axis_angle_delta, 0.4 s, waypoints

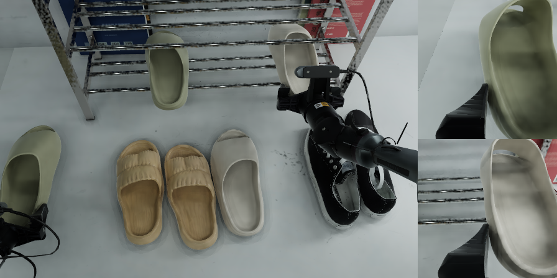R 545 -143 117, 90 -1 -45, -2 -100 -1, 86. L 292 474 65, 84 -1 -54, -2 -100 0, 88. Camera 4 101 777, 53 -2 -85, -5 -100 0

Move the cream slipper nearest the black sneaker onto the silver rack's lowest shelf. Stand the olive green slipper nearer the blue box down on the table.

right position: 1.7 0.1 -2.7; rotation: -0.42 0.90 0.12 0.7; gripper: 4.5
left position: -0.2 1.3 -4.2; rotation: -0.42 -0.51 -0.75 3.2; gripper: 4.7
